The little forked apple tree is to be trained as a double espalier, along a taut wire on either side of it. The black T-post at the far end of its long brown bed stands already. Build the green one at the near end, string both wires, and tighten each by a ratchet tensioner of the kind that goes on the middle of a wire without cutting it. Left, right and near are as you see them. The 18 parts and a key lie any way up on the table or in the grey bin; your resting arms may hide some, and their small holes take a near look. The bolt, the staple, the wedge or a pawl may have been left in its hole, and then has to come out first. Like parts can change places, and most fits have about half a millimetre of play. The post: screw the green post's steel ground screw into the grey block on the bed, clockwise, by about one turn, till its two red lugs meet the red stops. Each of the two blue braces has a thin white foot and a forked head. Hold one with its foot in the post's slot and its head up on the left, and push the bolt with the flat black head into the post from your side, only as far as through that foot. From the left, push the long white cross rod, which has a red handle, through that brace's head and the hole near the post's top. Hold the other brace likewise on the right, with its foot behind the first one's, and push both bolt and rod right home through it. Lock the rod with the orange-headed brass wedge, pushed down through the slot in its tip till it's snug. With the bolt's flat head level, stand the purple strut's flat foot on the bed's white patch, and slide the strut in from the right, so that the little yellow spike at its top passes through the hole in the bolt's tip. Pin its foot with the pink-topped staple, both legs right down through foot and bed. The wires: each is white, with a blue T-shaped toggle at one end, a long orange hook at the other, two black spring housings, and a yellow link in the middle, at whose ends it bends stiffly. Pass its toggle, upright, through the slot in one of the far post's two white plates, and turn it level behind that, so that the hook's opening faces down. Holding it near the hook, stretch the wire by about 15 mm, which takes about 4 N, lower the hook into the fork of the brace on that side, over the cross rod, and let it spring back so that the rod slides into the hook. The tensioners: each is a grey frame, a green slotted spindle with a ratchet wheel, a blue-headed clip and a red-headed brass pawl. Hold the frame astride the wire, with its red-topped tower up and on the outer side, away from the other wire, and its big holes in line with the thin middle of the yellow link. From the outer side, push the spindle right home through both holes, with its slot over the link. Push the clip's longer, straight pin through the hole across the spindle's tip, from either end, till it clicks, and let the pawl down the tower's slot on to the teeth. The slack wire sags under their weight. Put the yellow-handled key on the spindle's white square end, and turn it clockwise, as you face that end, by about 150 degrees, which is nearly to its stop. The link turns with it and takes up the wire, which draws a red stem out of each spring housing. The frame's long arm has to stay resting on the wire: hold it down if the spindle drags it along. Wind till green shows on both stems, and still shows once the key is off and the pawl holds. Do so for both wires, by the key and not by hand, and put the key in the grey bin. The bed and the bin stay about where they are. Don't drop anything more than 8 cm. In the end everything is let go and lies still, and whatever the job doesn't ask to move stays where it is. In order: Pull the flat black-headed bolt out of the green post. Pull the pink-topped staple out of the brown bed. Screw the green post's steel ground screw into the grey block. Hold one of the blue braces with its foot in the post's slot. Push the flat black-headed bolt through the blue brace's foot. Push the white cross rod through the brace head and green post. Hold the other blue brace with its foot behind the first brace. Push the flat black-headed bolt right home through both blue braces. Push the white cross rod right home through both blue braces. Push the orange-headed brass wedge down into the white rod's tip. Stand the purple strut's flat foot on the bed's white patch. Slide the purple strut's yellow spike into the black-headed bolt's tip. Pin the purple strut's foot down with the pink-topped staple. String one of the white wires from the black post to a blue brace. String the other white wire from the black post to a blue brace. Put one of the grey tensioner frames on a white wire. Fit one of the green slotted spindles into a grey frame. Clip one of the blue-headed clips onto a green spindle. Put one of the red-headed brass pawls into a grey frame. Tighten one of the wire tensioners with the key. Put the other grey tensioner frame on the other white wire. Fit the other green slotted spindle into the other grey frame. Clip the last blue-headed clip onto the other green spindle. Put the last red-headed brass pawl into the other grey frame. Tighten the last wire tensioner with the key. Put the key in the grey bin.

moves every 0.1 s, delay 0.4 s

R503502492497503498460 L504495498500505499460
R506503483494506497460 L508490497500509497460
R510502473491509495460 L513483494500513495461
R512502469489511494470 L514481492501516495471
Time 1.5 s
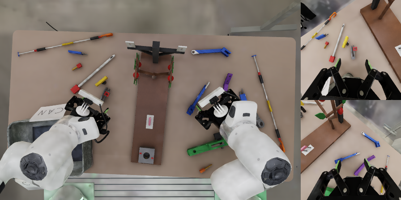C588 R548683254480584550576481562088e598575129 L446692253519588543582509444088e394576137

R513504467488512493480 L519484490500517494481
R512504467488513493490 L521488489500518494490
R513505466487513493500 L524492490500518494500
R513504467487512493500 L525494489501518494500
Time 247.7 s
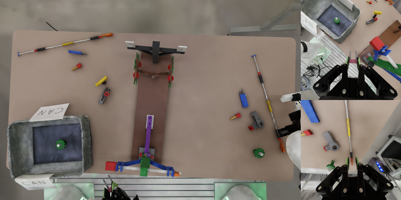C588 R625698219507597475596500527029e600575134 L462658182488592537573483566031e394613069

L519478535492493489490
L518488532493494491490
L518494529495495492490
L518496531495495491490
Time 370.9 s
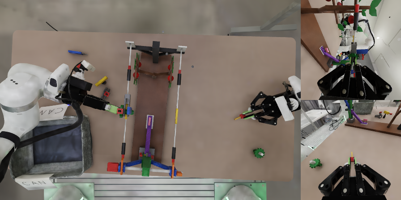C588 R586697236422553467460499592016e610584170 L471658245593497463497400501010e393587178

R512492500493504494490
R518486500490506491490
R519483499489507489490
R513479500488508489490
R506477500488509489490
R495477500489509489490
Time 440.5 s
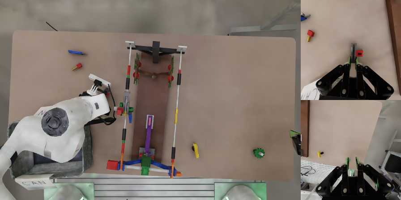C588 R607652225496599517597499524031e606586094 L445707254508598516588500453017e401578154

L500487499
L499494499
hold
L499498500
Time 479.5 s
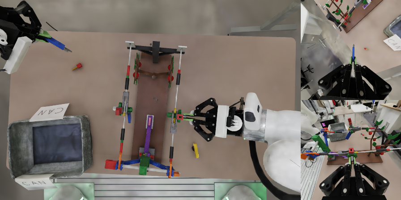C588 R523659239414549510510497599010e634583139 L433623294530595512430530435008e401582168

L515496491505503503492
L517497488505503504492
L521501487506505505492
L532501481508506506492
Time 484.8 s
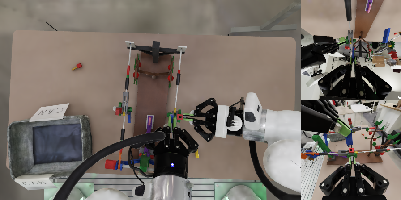C588 R523659239414549510510497599010e634583139 L512638240509569572401502511008e403576136

L499503500500500499492
L499505500
L499505501
L499504500
L500504500
L500505500
L501506501
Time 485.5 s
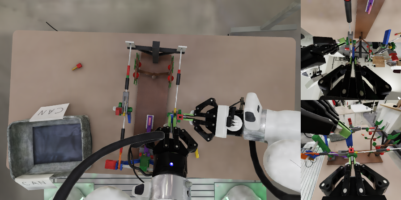C588 R523659239414549510510497599010e634583139 L512640240510569572401503511008e403576136

L501504501
L501502501
hold
hold
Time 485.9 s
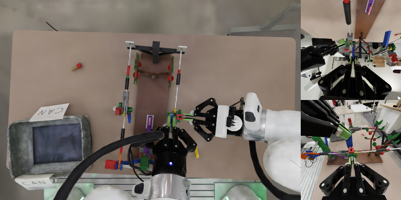C588 R523659239414549510510497599010e634583139 L512641240510569572401503511008e403576136

L500502500
L500505500
L500508500
L500509501
L500505500
L500505500
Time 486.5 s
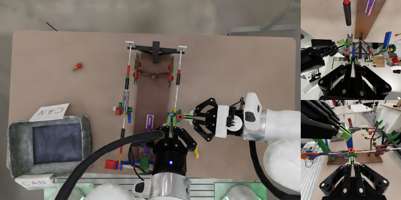C588 R523659239414549510510497599010e634583139 L512642240510569572401503511008e403576137

L500507500
L500507501
L500504501
hold
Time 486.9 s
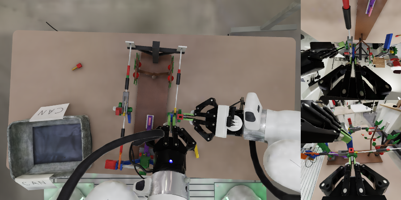C588 R523660239414550511511497599010e634583139 L512644240510569572401503511008e404576137

hold
L499501500500501500514
L499501500500501500513
L499501500500500500513
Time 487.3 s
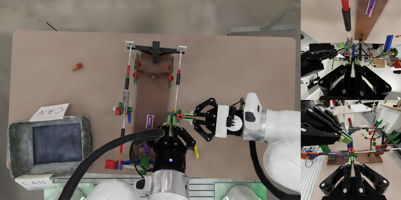C588 R523660239414550510511497599010e634583139 L512646240510569572401503511008e404576138

hold
hold
hold
hold
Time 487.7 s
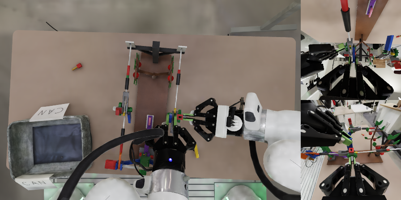C588 R523659239414549510510497599010e634583139 L512646240510569572401503511021e404576138

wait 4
L500496496
L500491492
L499487487
L498486485
L496490489499499500510
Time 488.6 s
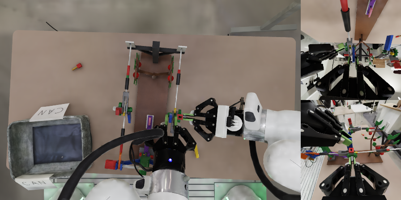C588 R523659239414549510510497599010e634583139 L512646240510569572401503511021e403576137

L495493493499499500510
L484496506499494499508
L474497515498488498500
L481498513498492499500
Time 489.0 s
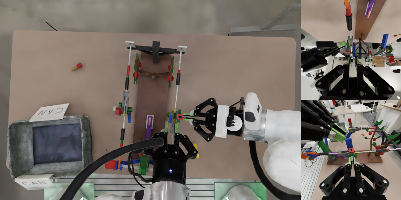C588 R523659239414549510510497599010e634583139 L511639235509569572401503510027e401576134

L485499512498492499500
L479500515498488498500
L476500520498488499500
L478500520498489498500
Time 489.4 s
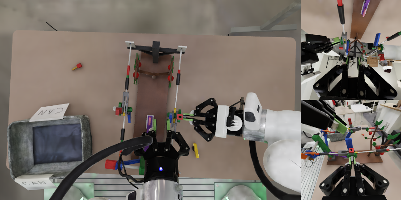C588 R523659239414549510510497599010e634583139 L503638239502570572400505499031e400576133

L476501520498487498500
L477500519498488498500
L478501519498488498500
L476501520498487498500
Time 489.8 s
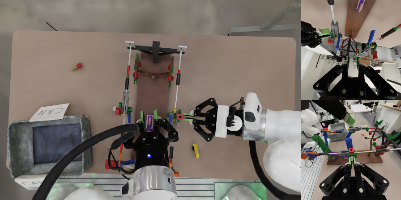C588 R523659239414549510510497599010e634583139 L492638247490571569403507479031e400576135

L478500519498488499500
L478500520498488498500
L476501520498487498500
L477500519498488498500
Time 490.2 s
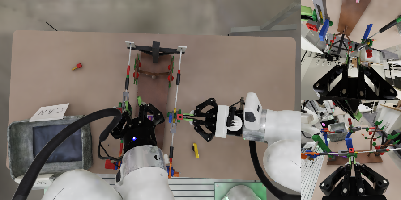C588 R523659239414549510510497599010e634583139 L482638255480573566408509462031e402576138

L478501520498488498500
L477501519498487498500
L478500520498488498500
L478501520497488497500
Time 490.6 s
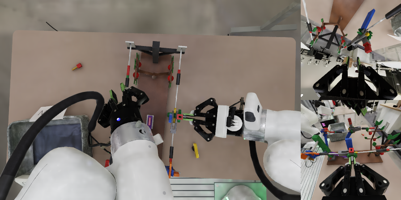C588 R523659239414549510510497599010e634583139 L472638264471575559417510446031e404576142

L477501520497487498500
L478500519498488498500
L479500520498488498500
L476501519498487498500
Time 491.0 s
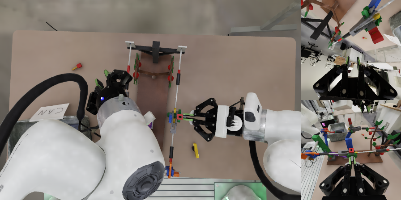C588 R523659239414549510510497599010e634583139 L462638272462577551429511431031e406577149

L477500520498488498500
L478502521498488497500
L477503519497487497500
L478502520497488498500
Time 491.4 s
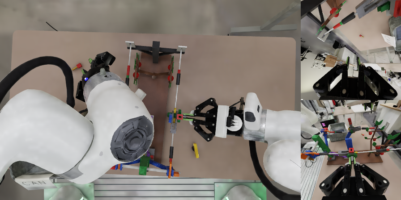C588 R523659239414549510510497599010e634583139 L450637281454579540446511417031e409579157

L480509520498488498500
L480514518498487498500
L481515517498488498500
L484520516498488497500
